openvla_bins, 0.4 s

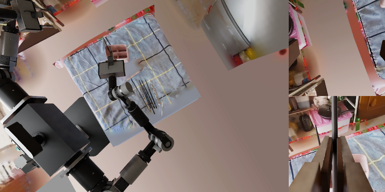R -194 -251 1083, -12 -85 51, 99 -12 3, 4. L -516 -416 990, 39 -27 88, 21 96 20, 74. Camera 1387, 0 -4 -100

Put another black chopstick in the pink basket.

102 71 113 194 125 118 0 128 128 128 128 128 128 255
